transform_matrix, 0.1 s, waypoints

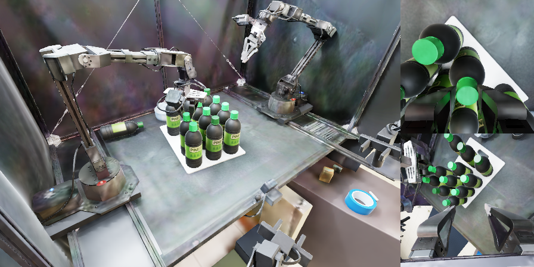R 46 -182 346, 9 57 -82, 52 -73 -44, 56. L 14 127 194, -2 1 -100, 80 60 -1, 28. Camera -570 479 604, 66 -47 -59, -58 -82 0
right matrix: 0.847 0.524 0.095 0.046 0.387 -0.728 0.566 -0.182 0.365 -0.443 -0.819 0.346; gripper: 0.056
left matrix: -0.600 0.799 -0.023 0.014 0.799 0.601 0.013 0.127 0.024 -0.011 -1.000 0.194; gripper: 0.028

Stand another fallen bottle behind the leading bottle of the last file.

right matrix: 0.845 0.526 0.092 0.047 0.388 -0.723 0.571 -0.182 0.367 -0.447 -0.816 0.347
left matrix: -0.595 0.803 -0.025 0.015 0.803 0.596 0.011 0.126 0.024 -0.014 -1.000 0.194; gripper: 0.045
